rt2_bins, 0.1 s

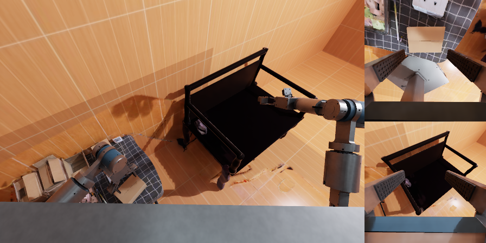R 639 -398 468, 76 1 -65, 0 -100 -1, 93. L 332 279 168, 0 0 -100, 80 -60 0, 93. Base. Camera 53 1 1049, 61 1 -79, 1 -100 0

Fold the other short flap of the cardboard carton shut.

1 128 128 128 128 128 128 2 128 128 128 128 128 128 1 128 128 128
